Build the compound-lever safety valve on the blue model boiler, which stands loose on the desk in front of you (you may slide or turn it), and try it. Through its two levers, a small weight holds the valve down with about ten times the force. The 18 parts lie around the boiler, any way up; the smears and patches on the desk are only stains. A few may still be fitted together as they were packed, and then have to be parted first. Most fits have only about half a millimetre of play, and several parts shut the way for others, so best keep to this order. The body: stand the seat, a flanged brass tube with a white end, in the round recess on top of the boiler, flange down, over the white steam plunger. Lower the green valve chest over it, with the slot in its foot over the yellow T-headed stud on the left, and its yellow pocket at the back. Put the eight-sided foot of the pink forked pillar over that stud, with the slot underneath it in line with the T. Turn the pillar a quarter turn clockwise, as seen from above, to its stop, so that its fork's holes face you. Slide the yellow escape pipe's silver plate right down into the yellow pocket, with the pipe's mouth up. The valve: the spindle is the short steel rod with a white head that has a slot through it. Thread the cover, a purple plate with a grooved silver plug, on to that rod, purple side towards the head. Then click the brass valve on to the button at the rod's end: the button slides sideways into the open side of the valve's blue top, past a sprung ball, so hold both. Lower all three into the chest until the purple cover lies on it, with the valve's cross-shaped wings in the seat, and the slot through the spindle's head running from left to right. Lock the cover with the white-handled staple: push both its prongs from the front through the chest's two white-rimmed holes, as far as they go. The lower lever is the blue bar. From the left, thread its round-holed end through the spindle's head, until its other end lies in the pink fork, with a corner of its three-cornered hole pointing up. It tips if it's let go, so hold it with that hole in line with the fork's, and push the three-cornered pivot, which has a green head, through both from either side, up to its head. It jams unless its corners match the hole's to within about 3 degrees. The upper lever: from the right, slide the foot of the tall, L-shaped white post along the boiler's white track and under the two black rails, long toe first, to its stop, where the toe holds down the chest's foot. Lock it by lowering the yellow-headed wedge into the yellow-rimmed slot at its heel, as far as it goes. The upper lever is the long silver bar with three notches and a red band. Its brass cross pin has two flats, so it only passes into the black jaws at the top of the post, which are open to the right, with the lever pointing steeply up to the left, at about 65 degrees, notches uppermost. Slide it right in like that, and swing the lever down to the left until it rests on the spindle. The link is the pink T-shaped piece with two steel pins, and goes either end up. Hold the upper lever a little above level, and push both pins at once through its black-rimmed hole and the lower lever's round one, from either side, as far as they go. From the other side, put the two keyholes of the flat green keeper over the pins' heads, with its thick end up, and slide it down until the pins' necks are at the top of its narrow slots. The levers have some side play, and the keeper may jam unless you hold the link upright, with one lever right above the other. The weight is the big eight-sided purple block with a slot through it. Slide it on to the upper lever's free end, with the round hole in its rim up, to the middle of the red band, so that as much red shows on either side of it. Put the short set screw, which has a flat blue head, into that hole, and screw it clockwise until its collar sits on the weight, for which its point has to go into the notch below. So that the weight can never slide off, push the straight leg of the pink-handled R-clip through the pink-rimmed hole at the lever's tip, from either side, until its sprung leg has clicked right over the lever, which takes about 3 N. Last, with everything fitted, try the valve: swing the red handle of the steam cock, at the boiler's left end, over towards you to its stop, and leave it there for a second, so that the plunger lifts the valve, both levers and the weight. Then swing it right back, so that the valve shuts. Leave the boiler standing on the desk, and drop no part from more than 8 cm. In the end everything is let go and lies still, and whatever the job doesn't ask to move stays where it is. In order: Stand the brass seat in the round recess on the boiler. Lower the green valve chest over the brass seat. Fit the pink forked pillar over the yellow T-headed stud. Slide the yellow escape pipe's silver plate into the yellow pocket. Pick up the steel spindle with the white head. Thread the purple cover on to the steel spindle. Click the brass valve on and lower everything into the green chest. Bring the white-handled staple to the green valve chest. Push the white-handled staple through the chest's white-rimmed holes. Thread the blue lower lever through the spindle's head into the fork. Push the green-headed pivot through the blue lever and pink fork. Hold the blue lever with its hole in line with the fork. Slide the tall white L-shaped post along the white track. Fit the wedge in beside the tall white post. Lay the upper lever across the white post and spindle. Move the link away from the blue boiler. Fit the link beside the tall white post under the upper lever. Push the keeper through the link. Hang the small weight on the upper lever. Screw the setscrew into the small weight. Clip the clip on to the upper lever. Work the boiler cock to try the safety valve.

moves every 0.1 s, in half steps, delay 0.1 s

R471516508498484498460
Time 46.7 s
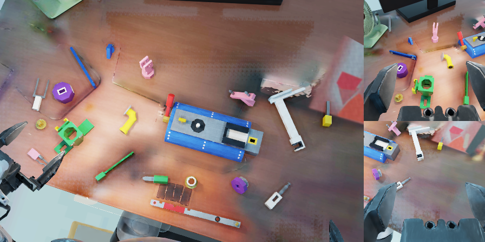C577 R574692252490558581599500512084e559691192 L441696287557529577580500440084e437706223

R444534515497470496460
R409550526495452493472
R394560531495442493491
R386564532494436491500e495498493
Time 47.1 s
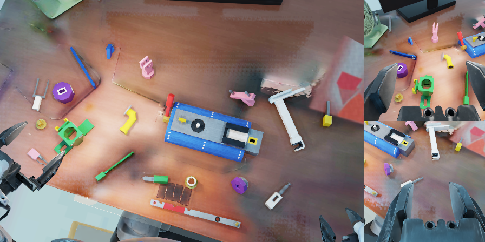C577 R563699255476559577595500530043e557693192 L441696287557529577580500440084e437706223

R382566531494436491500e506494499
R374564531495432495500
R374562533497434496500
R381566529495436493500
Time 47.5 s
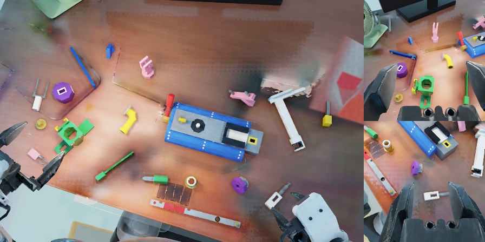C577 R546709260455563563581498559042e557694193 L441696287557529577580500440084e437706223

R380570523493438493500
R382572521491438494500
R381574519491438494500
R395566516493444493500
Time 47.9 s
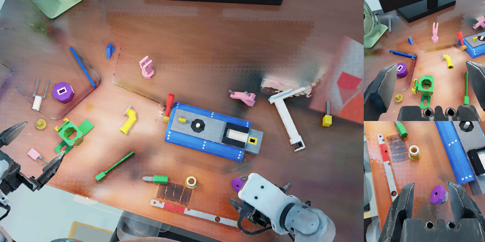C577 R526719266438567541554497584042e560696205 L441696287557529577580500440084e437706223

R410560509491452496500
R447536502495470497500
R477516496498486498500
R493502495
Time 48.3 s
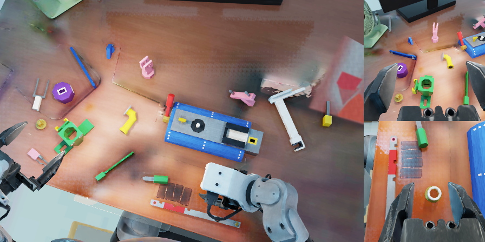C577 R511730269431570519528500596042e558699220 L441696287557529577580500440084e437706223

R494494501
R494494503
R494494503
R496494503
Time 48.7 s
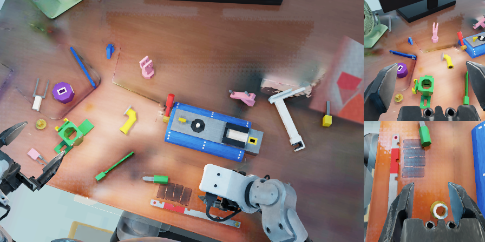C577 R511730269432571518527501596042e558699220 L441696287557529577580500440084e437706223

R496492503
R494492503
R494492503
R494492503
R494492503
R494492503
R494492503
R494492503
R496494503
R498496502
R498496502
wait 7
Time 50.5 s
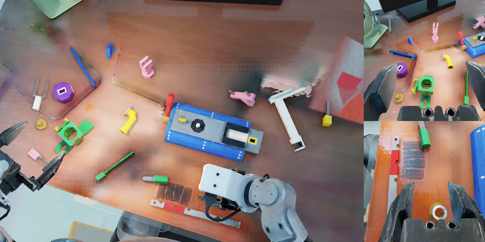C577 R510730269431570519526500597042e559699221 L441696287557529577580500440084e437706223

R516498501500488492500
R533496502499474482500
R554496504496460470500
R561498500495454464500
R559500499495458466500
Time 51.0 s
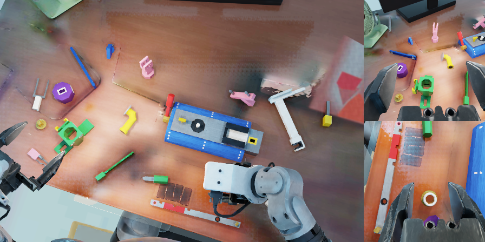C577 R516728270438578508508497600042e562695226 L441696287557529577580500440084e437706223

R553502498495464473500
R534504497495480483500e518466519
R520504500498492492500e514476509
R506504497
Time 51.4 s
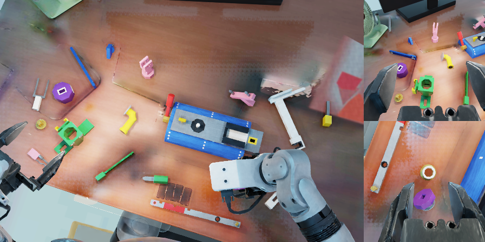C577 R524727270450587495489499599042e565689232 L441696287557529577580500440084e437706223

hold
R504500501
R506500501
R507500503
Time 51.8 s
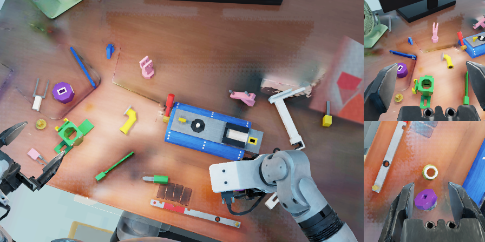C577 R524728270450587494487499599042e566687232 L441696287557529577580500440084e437706223

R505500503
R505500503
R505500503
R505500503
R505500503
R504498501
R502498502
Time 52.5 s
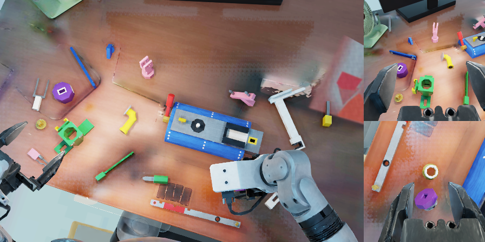C577 R524728270450587494488500599042e566687232 L441696287557529577580499440084e437706223

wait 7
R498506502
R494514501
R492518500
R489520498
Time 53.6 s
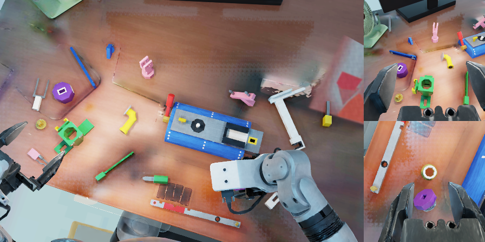C577 R523729270450586495489499599042e566687232 L441696287557529577580499440084e437706223

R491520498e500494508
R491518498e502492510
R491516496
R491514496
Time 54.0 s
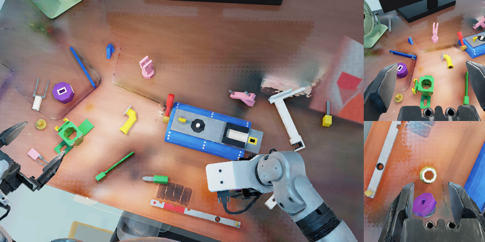C577 R522731270451587496489498599042e566687233 L441696287557529577580499440084e437706223

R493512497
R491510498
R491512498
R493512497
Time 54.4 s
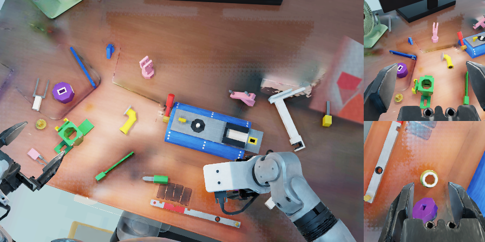C577 R521733270450587495489499599042e565688233 L441696287557529577580499440084e437706223

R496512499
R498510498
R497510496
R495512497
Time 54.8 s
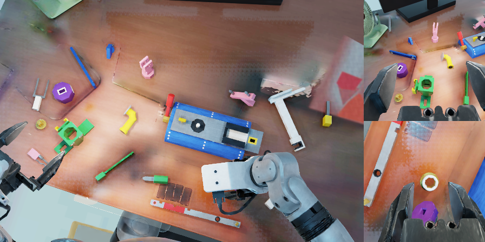C577 R520734270450586495489499599042e565688233 L441696287557529577580499440084e437706223

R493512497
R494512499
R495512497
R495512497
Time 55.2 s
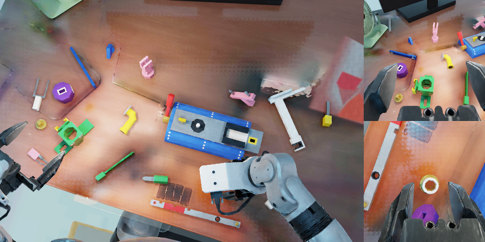C577 R520735270450586495489499599042e564689233 L441696287557529577580499440084e437706223

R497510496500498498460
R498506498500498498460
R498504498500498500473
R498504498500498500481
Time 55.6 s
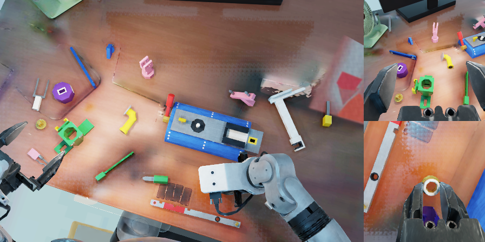C577 R519736270450586495489500599020e564689234 L441696287557529577580499440084e437706223

R498504498500498500481
R500504498500498498481
R500504498
R500504498
R498504498
R498504498
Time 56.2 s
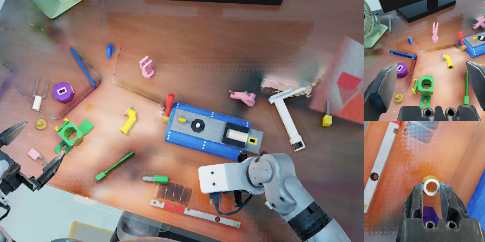C577 R519736270450586495488499599020e564689234 L441696287557529577580499440084e437706223

R500504498
R500504498
R500504498
R500504498
R500504498
R500504498
R500504498
R502504498
R499468504498504500490
R494434511498506500490
R479412549500518502490
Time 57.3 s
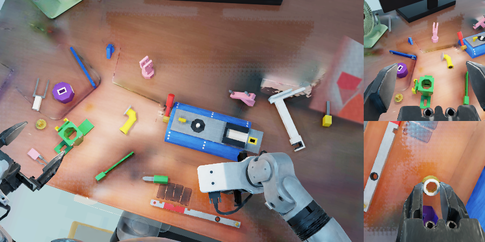C577 R519734270451587495489500599020e563689235 L441696287557529577580499440084e437706223

R465410582501532504490
R460440610499546504490
R463468621494554503490
R471502612494548503490
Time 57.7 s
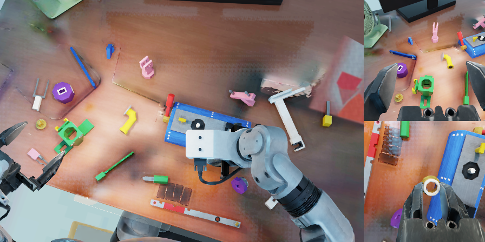C577 R512721285450586505506498600020e558685246 L441696287557529577580499440084e437706223

R481522600496544501490
R497522560498528498490
R504508530502512498490
R507496513
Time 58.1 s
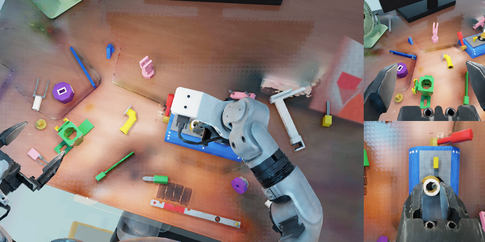C577 R508724299451587512527502596020e548684255 L441696287557529577580499440084e437706223

R500492508
R499492506
R497490507
R499490506
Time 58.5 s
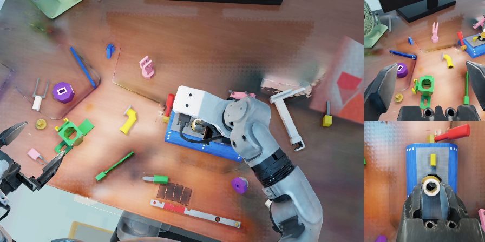C577 R508724299452587513528502596020e548684255 L441696287557529577580499440084e437706223

R499492506
R497492507
R499492506
R499492506
R497490505
R497490505
R497492507
R499492506
R499492506
R497490507
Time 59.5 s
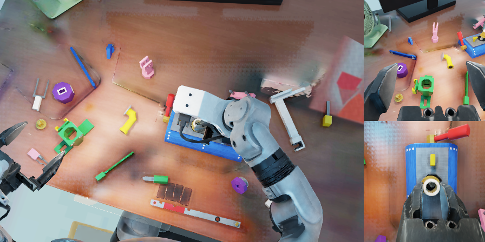C577 R508724299452587513528502596020e548684255 L441696287557529577580499440084e437706223

R497490507
R499492504
R499492504
R497492505
R499492506
R499492506
R499492504
R499492504
R499496506
R501498506502502502490
R503502506
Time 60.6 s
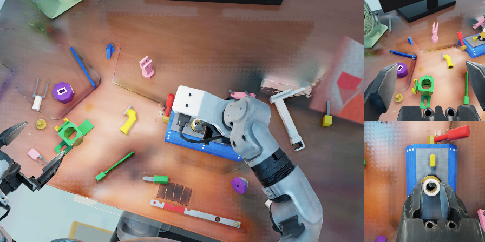C577 R508724299452587513528501596020e548684255 L441696287557529577580499440084e437706223

R501502504
R499500504504500499490
R499500504
R499502504
